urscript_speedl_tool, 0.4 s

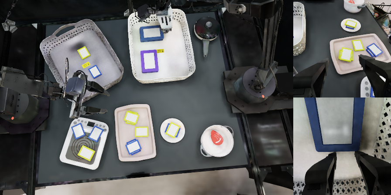R 74 814 570, 1 100 -1, -11 1 99, 31. L -156 698 186, 90 42 -9, -6 -8 -99, 54. Camera 833, -1 96 28, 100 1 0

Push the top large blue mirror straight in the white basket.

speedl(in_tool([0.002, 0.000, -0.002, 0.00, 0.00, 0.00]), a=5) # right
rq_move(114) # right
speedl(in_tool([0.000, 0.000, 0.000, 0.00, 0.00, 0.00]), a=5) # left
rq_move(0) # left
